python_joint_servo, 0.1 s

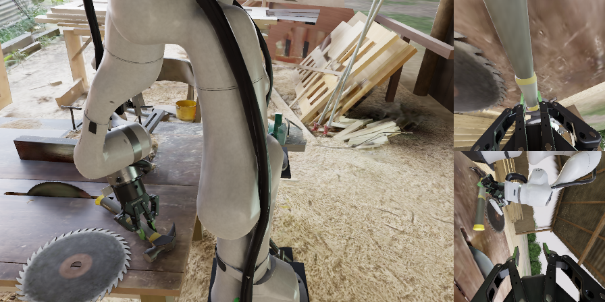R joints 8 25 -21 -125 82 76 120, 491 -126 341, -5 100 0, 0 0 100, 60. L joints -17 9 -15 -152 6 139 1, 269 132 132, -30 22 -93, -61 -79 1, 31. Camera -6 819 823, 6 -86 -51, -100 -8 0
right.servo_j([0.132, 0.443, -0.360, -2.183, 1.430, 1.320, 2.099])
right.gripper.move(0.060)
left.servo_j([-0.299, 0.162, -0.263, -2.645, 0.108, 2.420, 0.020])
left.gripper.move(0.031)

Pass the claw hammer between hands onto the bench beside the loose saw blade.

left.servo_j([-0.300, 0.168, -0.262, -2.644, 0.117, 2.421, 0.011])
left.gripper.move(0.000)
